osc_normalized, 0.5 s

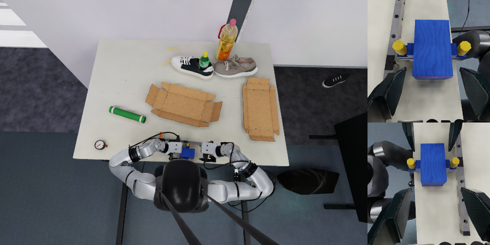R 175 -88 100, 3 68 -73, 100 -4 1, 59. L 178 14 47, -3 -71 -70, -100 4 0, 68. Camera 14 4 1000, 33 0 -95, 6 -100 2

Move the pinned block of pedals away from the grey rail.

[-0.001, 0.000, 0.002, 0.001, 0.006, -0.001, -0.45, 0.001, -0.047, -0.048, 0.000, 0.000, 0.000, -0.67]
